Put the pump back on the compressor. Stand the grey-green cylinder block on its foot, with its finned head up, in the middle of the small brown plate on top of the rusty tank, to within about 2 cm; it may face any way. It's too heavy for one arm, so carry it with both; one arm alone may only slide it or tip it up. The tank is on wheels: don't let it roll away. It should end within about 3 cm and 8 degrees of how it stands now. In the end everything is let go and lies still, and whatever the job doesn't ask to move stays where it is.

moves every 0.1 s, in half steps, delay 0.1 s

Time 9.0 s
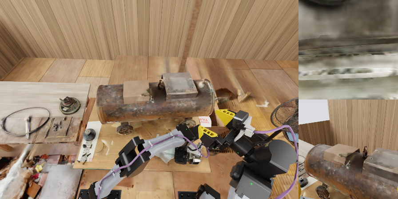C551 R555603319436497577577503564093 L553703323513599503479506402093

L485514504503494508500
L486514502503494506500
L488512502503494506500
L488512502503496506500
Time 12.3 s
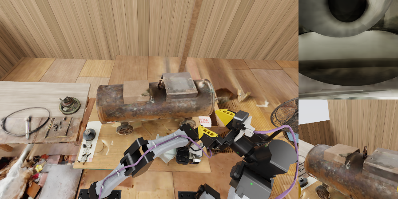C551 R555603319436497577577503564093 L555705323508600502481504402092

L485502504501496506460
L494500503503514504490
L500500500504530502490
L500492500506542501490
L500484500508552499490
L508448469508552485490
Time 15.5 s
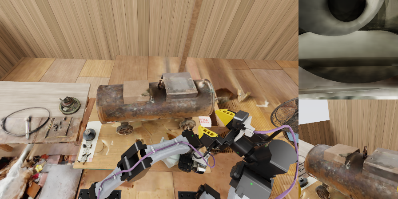C551 R555603319436497577577503564093 L559701312517599498467503406091

L543338592519462458490
L534348581525474461490
L522370561526484469490
L517368542523492461490
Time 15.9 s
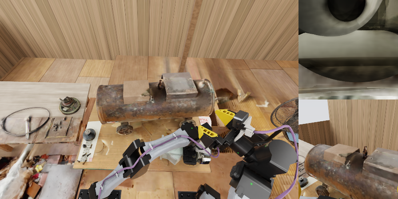C551 R555603319436497577577503564093 L564692320526597500483504401091

L516350536522494450490
L516352534522496452490
L518340533524498451490
L519320537528498451490
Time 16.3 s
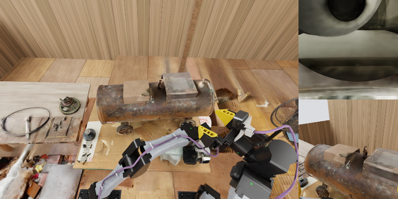C551 R555603319436497577577503564093 L564696319526597498486501401091

L521318539531498449490
L517320539530498451490
L514320536530498453490
L514322536530498455490
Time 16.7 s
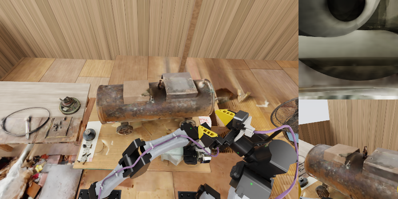C551 R555603319436497577577503564093 L565695320528596498486502401091

L512322536528498455490
L512322536528498455490
L512322536530498455490
L512322536530498455490
L512324536530500455490
L512324536530500455490
L500500500500500500490
hold
L504502501
L505508505
L507506507
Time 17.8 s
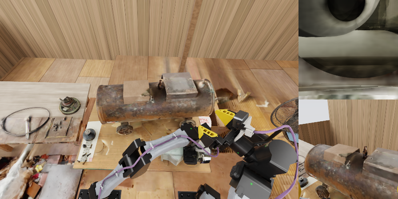C551 R555603319436497577577503564093 L565696320527596498487502401091

L507504507
L507502509
L505502509499498494490
L507502509499498494490
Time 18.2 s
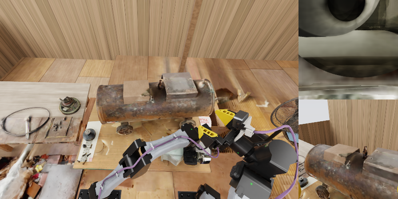C551 R555603319436497577577503564093 L565696319526597499486503401091

L509452511502502482490
L512402514508504471490
L512356500508508455490
L513358496508510455490
L512312483508514440490
L518316486509512443490
L523322495511510443490
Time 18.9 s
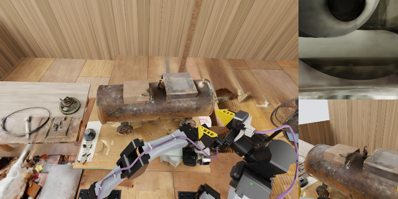C551 R555603319436497577577503564093 L564695317529596496485500401091

L525330507517508448490
L526336519523506448490
L524338519522504450490
L524338519522504450490
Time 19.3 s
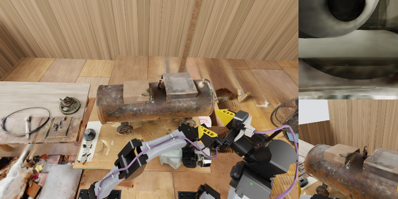C551 R555603319436497577577503564093 L564693315531595492484497401091

L526338519522506450490
L526338519522506450490
L526338519522504450490
L526338519522504450490
L526338519522506450490
L526338519522504450490
L524338519522506450490
L500500500500500500490
hold
L500494502
L499490506
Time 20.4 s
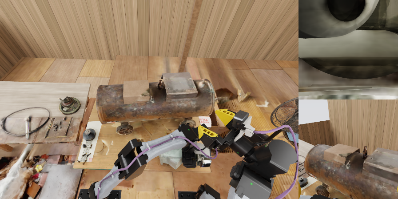C551 R555603319436497577577503564093 L563693314530595492484497401091

L501488508
L501488508
L501488508
L493482509499498490490
L482476512500498486490
L472472511500498482490
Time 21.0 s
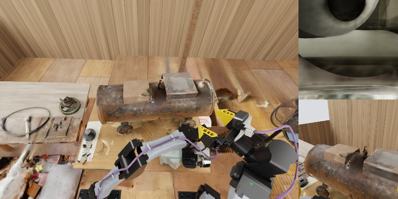C551 R555603319436497577577503564093 L563695314529595492483497401091

L466454510501500476490
L470428516502498470490
L483402524505500460490
L499388526508500455490
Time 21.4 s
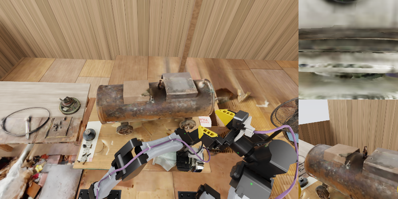C551 R555603319436497577577503564093 L555703312524597489485493401090

L515386522510502455490
L518388518512504455490
L516390516512506455490
L510390515512506455490
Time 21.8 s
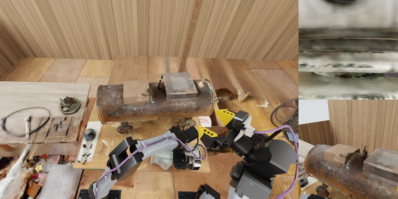C551 R555603319436497577577503564093 L552701314528596490488493401090

L508390517510506455490
L512394518509506459490
L516398516511506461490
L520402515511506463490
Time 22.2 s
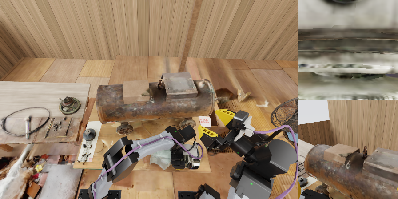C551 R555603319436497577577503564093 L551699314531594490488493401090

L521402513511506463490
L521402513511506463490
L521402513511506463490
L521402513511506463490
L521404513511506463490
L523406513511506465490
L525408513512506467490
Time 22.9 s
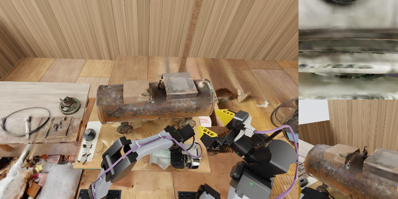C551 R555603319436497577577503564093 L550698315533594489488493401090

L525410513512506467490
L525410513512506467490
L525410513512506467490
L525410513512506467490
L525410513512506467490
L525412511512506469490
L525418511514506472490
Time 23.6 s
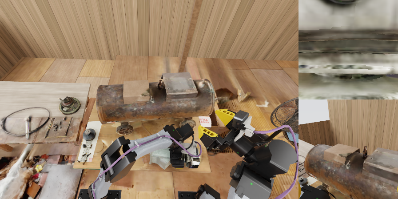C551 R555603319436497577577503564093 L550697315535593489487493401090

L525430507513504475490
L523444507511504479490
L521454507508502483490
L522458505508502483490
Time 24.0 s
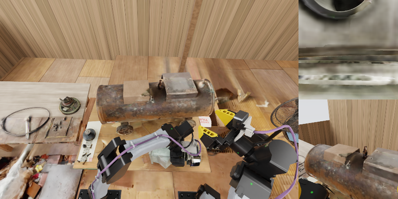C551 R555603319436497577577503564093 L551693315539591490486495401090

L521458507508502483490
L522458505508502483490
L522458505508502483490
L521458507508502483490
L522458505508502483490
L522458505508502483490
L521458507508502483490
L522458505508502483490
L522458505508502483490
L500500500500500500490
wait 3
L494474503503500490490
L487452506504498482490
L475442507505498474490
L466436510506494470490
L462436513507492465490
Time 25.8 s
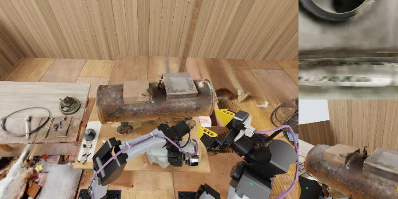C551 R555603319436497577577503564093 L547690315543590490486496401090

L466438514507490461490
L472440517508490455490
L479442520508490451490
L483446522507492448490
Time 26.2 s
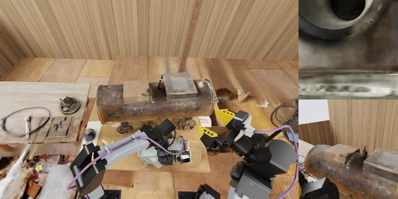C551 R555603319436497577577503564093 L536684316555584494491499400090

L483448524505492448490
L481460524500492450490
L477470525498494451490
L469494522491494457490
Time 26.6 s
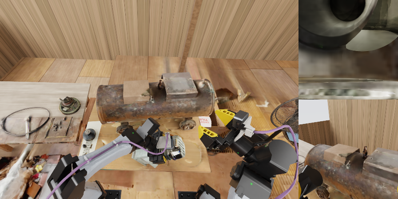C551 R555603319436497577577503564093 L527679317570572499497501400090

L461518517485494462490
L460526515483496461490
L458534513482498463490
L454542510481500463490
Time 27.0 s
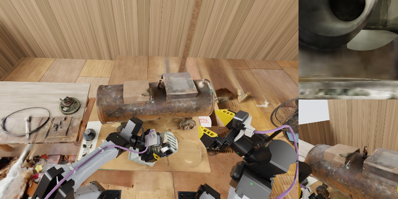C551 R555603319436497577577503564093 L519675319584554500501500400090

L453548508479500463490
L451552506477502463490
L453558504476502465490
L469560502475502477490
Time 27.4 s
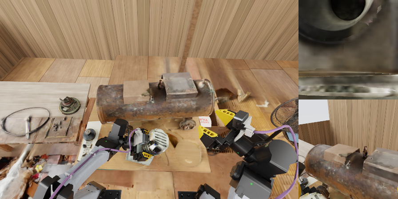C551 R555603319436497577577503564093 L510672320594533500500499400090

L473562503474500481490
L475564503474498485490
L475566503474500485490
L484566500473502489490
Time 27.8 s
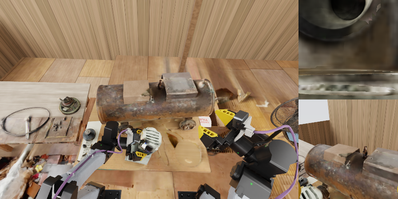C551 R555603319436497577577503564093 L504672321598518501501498400090

L488566500475500493490
L489568505474498495490
L489568505472496494490
L487570506472496494490
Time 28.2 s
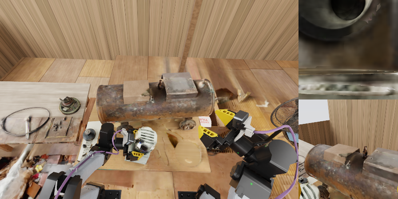C551 R555603319436497577577503564093 L501672321599510500500497400090

L487570506472494496490
L491570507472494498490
L495570505471492502490
L499568504471492504490
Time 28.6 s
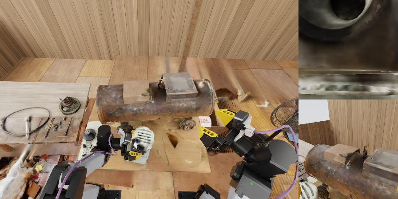C551 R555603319436497577577503564093 L499672322600504498499497400090

L501568504471492506490
L501568504471492506490
L501568504473492507490
L501568504473492507490
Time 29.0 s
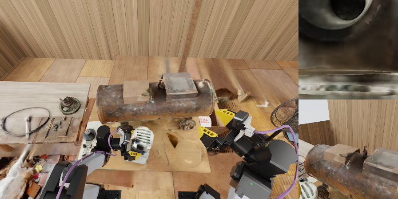C551 R555603319436497577577503564093 L498673322600504499499497400090

L501568504473492507490
L501568504473492507490
L501568504473492507490
L501568504473492507490
L501568504473492507490
L503568504473492507490
L503566504473492507490
L503566504473492509490
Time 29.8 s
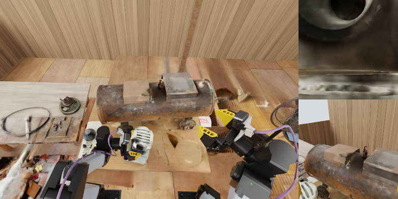C551 R555603319436497577577503564093 L498673322600503498498497400090

L503566504473492509490
L503566504473490509490
L503566504473490509490
L503566504473492509490
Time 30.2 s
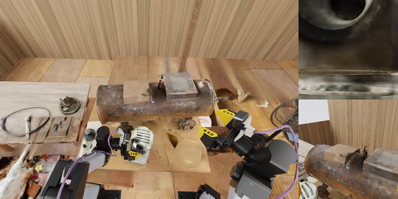C551 R555603319436497577577503564093 L498673322600503498498497400090

L503566504473492509490
L503566504473492509490
L503566504473492509490
L500500500500500500490
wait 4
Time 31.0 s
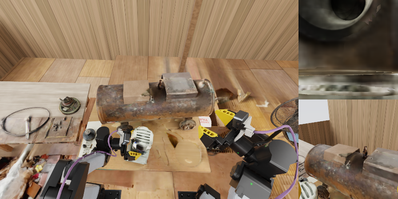C551 R555603319436497577576503564093 L498673322600503498498497400090

hold
R490514503500496500500 L492516501498496502490
R479526505502492500500 L484530500498492504490
R468550516502484500500 L476532497497488506490
R464560530506480499500 L474534495497486506490
R476544529508486497500 L480532495497488506490
R477540535511486495500 L482534496495490505490
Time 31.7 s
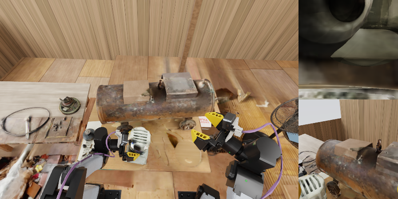C551 R549613320426498568567508573093 L496673321600504502502498400090

R475540539513484496500 L482536500495490505490
R468554546510478497500 L480538499495490505490
R464564546508478499500 L482538500495492505490
R460560541512478500500 L484540500497492506490
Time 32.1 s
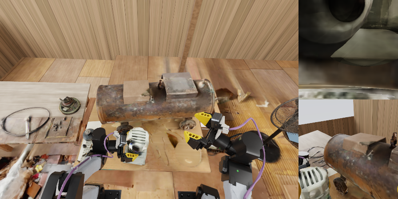C551 R544622324418498558557508582093 L494673321600504504505498400090

R456552533514476500500 L488540502497492508490
R453550522514476500500 L489540505495492507490
R450550516514474500500 L491540507493490507490
R447552507514474500500 L493542509493490507490
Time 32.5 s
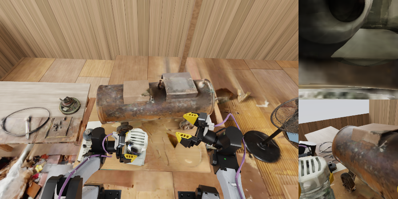C551 R537634330411498545544509589093 L493673319600504503503500400090

R444552499512472500500 L493542511491490507514
R441550490514470502500 L493542511491488507505
R439550486512470502500 L493542511491488507500
R438552480512470502500 L497540508481490506500
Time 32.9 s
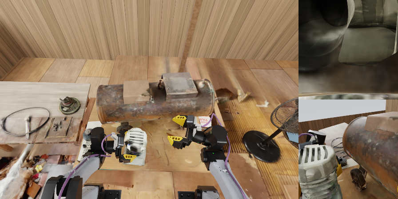C551 R528646331405498531531510595093 L492673320600504505505505400093

R437548474512468500500 L499540508479490505500
R439546472514468500500 L499540508477490505500
R437548472514468500500 L499540508477490505500
R437550470514468500500 L499542508475490507500
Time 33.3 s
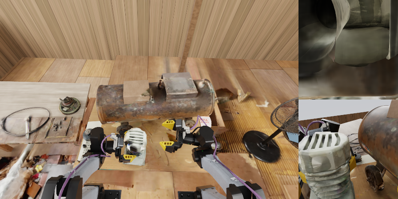C551 R518655328401498516516511598093 L491673320600504505505508400093

R443542471516472500500 L499542508473490507500
R451532476516476500500 L499542508473490507500
R456524480516482502500 L499542508471490506500
R462520485514484502500 L499542508471490506500
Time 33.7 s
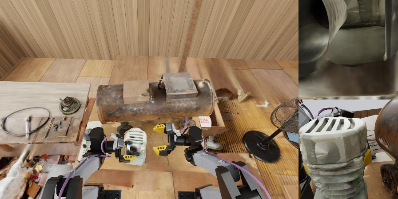C551 R510663325400499502502510599093 L491673320600504505504509401093

R467514488514486502500 L499542508471490506500
R473508492514490502500 L499542508471490506500
R474502497514492502500 L499542508469490506500
R476502499514492502500 L499540508469490506500
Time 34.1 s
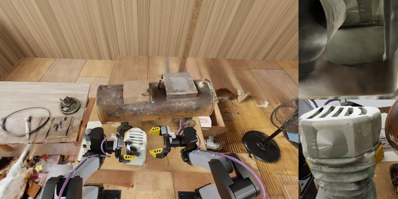C551 R506667323400499496496509600093 L491673320600504505504510401093

R475500503514494502500 L499542508469490506500
R475500503512494502500 L499542508469490506500
R475500503512494502500 L499542508469490506500
R481498506510496503500 L499542508469490506500
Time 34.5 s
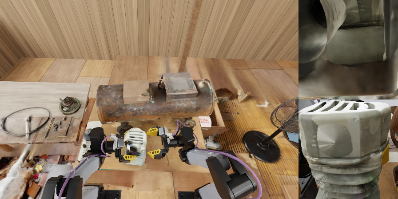C551 R503668322400500492492507599093 L491673320600504505504510401093

R487498506508498503500 L499542508469490506500
R489496505508498503500 L499540508469490506500
R490492503508498503500 L499536506471492504500
R490492503508498503500 L499532506475492505500
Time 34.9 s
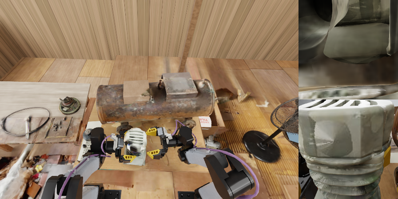C551 R502669322400500491491506599093 L491674320600504505505507400093

R490494503508498503500 L499526504477494503500
R491494505508498503500 L499526504479494503500
R491494505506498503500 L499526504479494503500
R492494503506498501500 L500524502479494503500
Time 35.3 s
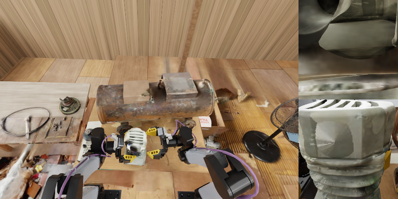C551 R502669322400499491491505599093 L491675320600504506505506400093

R491494505506498501500 L500524502479494503500
R491494505506498501500 L500524502479494503500
R491494505 L500524502479494503500
R492496503 L500524502479494503500
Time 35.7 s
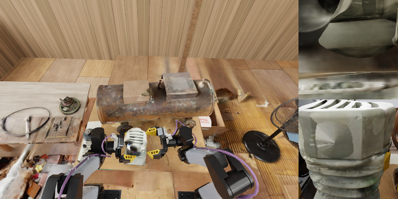C551 R502668322400499491491504600093 L491675320600504506505505400093

R492496503 L500524502479494503500
R492498503 L500522502481494504500
R492500501 L500518502486496502500
R494498501 L500512500490498503500
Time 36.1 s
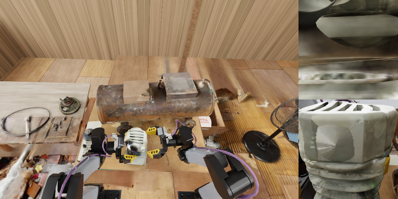C551 R502668322400499491491503600093 L491676321600506507507501400093

R494500501 L502506498492500501500
R494500501 L502500496
R494498501 L502492496
R494498501 L501492496
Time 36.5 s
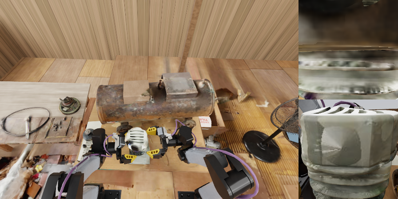C551 R502668322400499491491503600093 L491679321599508510510496401093

R494500501 L502492496
R494498501 L502492496
R494498501 L502492496
R494498501 L501492496
R494498501 L501492496
R486498500 L502486496
R478498499 L502480496
R466500498 L501480496
R462504501 L501478496504504497500
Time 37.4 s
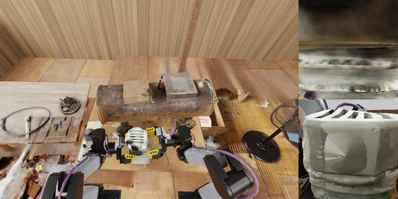C551 R500667321401499489489502599093 L491679321599509510510495401093

R467506504 L502478496506504497500
R470508500498500500500 L502476498508504497500
R474508501 L502476498508504497500
R476506499 L502476498508504497500
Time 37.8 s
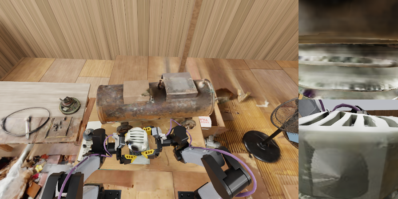C551 R495667321401499490490502599093 L491679321599509510510494401093

R478504499 L502476498508504497500
R482504500 L502476498508504497500
R480504499 L502476498508504497500
R480506499 L502478496506504497500
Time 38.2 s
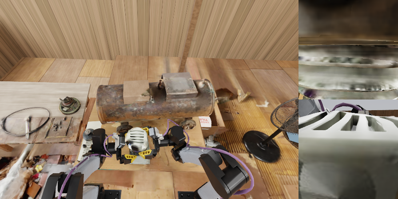C551 R492667321401499489489502599093 L491679321599509510511494401093

R482504500 L502480496506506497500
R486504500 L502484498506506497500
R492502501 L502486498506506497500
R494502501 L502486498506506497500
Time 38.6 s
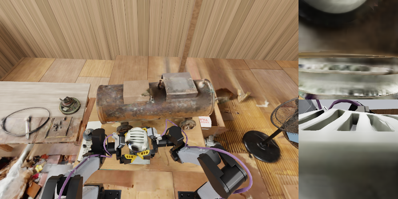C551 R490668321401499490490503599093 L491678321599509511511495401093

R494500501 L502486498506506497500
R494500501 L502486498506506497500
R494500501 L502486498506506497500
R494500501 L502486498506506497500
R494500501 L502486498506506497500
R496500501 L500490498504504497500
L501494496
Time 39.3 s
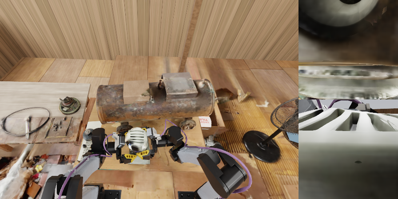C551 R490668321401500489489503599093 L491677321599508510510496401093

L501496496
hold
hold
hold
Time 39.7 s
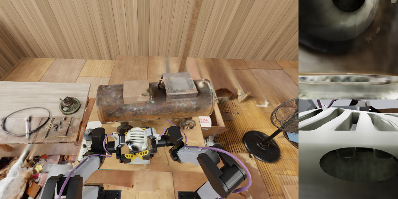C551 R490668321401500489489503599093 L491676321599508509509497400093

hold
L499502496
L499504496
L498504498
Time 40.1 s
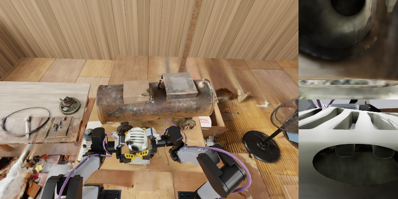C551 R489668321401500489489503599093 L491676321599507509509498400093

L499504496
L499506496
L499506496
R500500502500500500460 L498506498
